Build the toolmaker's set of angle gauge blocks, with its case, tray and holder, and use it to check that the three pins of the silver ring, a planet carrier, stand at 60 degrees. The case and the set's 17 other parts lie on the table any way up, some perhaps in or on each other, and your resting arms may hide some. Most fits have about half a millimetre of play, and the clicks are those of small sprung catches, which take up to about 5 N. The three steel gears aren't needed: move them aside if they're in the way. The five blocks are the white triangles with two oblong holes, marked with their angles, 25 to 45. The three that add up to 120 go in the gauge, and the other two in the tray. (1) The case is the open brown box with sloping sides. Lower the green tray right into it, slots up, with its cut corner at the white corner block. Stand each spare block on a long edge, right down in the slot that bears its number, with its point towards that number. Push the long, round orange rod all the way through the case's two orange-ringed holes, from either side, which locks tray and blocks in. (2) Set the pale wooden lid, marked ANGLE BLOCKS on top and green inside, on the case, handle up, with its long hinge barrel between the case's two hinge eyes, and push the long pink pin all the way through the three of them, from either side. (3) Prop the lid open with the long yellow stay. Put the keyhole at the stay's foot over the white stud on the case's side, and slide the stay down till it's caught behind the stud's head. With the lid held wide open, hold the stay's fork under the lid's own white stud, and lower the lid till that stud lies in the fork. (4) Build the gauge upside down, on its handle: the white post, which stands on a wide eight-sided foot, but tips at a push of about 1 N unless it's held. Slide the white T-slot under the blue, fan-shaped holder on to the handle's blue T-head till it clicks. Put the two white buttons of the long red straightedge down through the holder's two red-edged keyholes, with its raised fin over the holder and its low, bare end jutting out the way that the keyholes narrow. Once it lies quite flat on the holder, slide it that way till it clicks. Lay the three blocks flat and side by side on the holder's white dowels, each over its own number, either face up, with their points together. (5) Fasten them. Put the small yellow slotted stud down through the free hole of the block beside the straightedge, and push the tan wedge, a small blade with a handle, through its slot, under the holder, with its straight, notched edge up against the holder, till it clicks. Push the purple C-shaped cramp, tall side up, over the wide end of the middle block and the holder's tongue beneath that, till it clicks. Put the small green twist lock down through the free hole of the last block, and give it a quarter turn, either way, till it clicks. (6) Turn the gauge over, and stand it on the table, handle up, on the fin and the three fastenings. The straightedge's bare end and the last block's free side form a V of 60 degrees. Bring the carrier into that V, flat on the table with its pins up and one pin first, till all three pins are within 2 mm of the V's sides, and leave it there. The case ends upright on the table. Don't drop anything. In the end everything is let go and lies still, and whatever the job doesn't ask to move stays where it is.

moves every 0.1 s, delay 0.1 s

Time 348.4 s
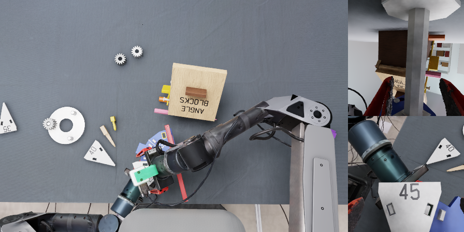C584 R479702234441577476463501593098 L481729244547531582413503549048

L497499494
L497500495
L497500495
L497500496
L497500496
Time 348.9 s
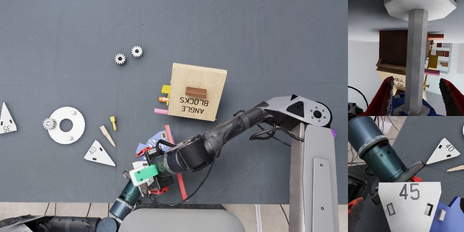C584 R479702234441577476463501593098 L480728243547531582413503549048

L497500496
L498500496
L498501496
L498500497
L498500497
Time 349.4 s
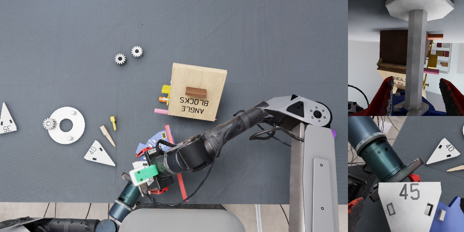C584 R479702234441577476463501593098 L480727242547531582413503549048

L498500497
L497501497
L497500497
L498500496
L498500496
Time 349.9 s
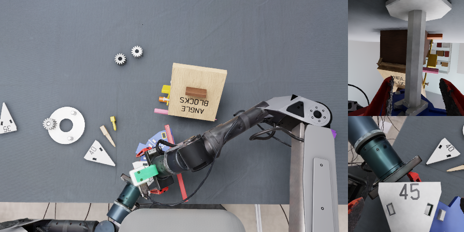C584 R479702234441577476463501593098 L479727240547531582413503549048

L498501497
L498501498
L499500498
hold
hold
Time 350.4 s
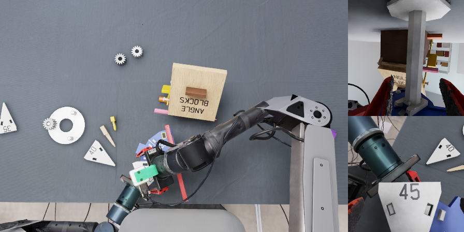C584 R479702234441577476463501593098 L479727240547532582413503549048

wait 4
L499500501501501502500
L498499504504504504500
L496498507508508507500
L492498511511512512500
L488499515514515516500
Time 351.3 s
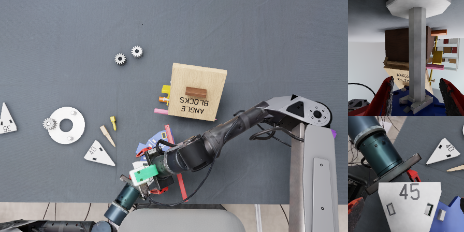C584 R479702234441577476463501593098 L478726240554529579419491558048

L483499518517517519500
L477500519519518522500
L472500519520519524500
L466499518520520525500
L460499518520520527500
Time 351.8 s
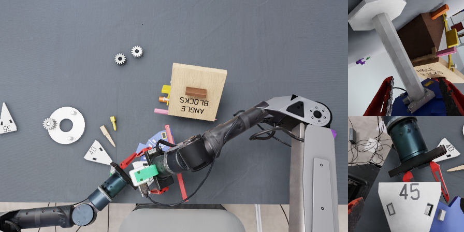C584 R479702234441577476463501593098 L471725246571527565455447572048

L453498518520520528500
L449496517518519527500
L444495515517517527500
L442493512516515525500
L443491509513514523500
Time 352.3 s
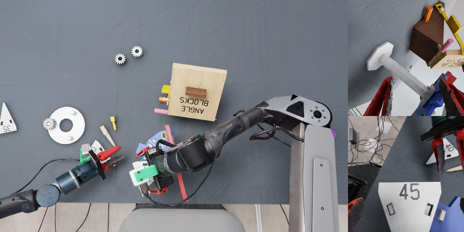C584 R479702234441577476463501593098 L450724249577543548511418556048

L445490507512513522500
L449488506510510519500
L454488504509508516500
L461489502507507513500
L471491501504504509500
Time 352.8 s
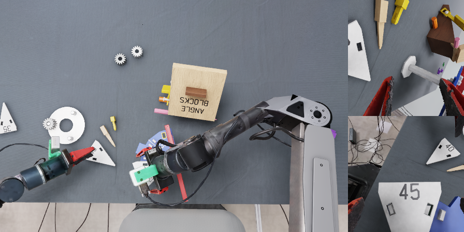C584 R479702234441577476463501593098 L431720249572557540544419538048

L481494502503501505500
L491497503
L496499502
L498499502
L498499502
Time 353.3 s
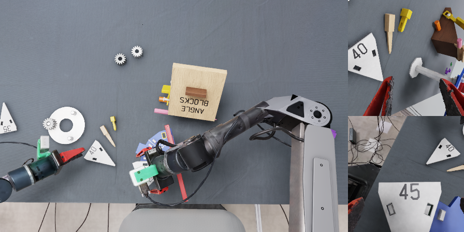C584 R479702234441577476463501593098 L424718250569560540550420534048

L498500502
L499500502
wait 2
L495503502500502502500
L485510506501505507500
L468520512503508514500
L452528519503511520500
L435532523501512525500
L419530527500511529500
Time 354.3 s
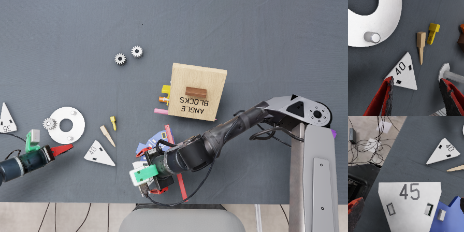C584 R479702234441577476463501593098 L404729254554578531575438524048

L407524528498508532500
L402515526495505533500
L406505523494501530500
L417497519495499526500
L436493512495498520500
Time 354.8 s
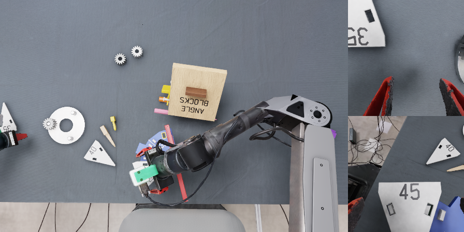C584 R479702234441577476463501593098 L354737263506598519597490520048

L463494508497498512500
L488497506499499504500
L500500504
L502500503
L502500502
